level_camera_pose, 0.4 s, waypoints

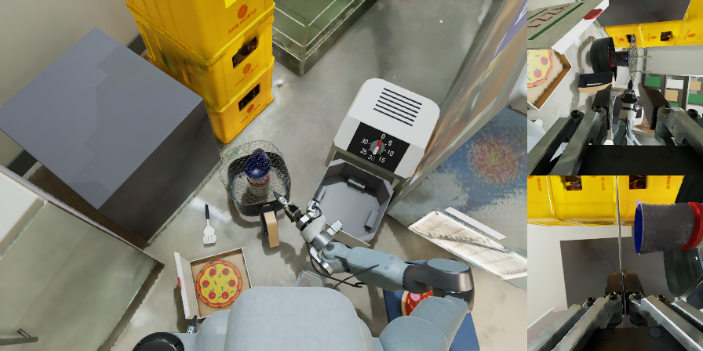R 31 1191 409, -67 2 75, 3 100 0, 2. L -203 1107 -1, 17 31 94, 8 -95 30, 30. Camera 1449, -1 93 37, 100 1 0
R508798352433502575503600500002 L449777250517531594508405530030

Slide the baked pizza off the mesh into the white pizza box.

R508805360444500583500600500000
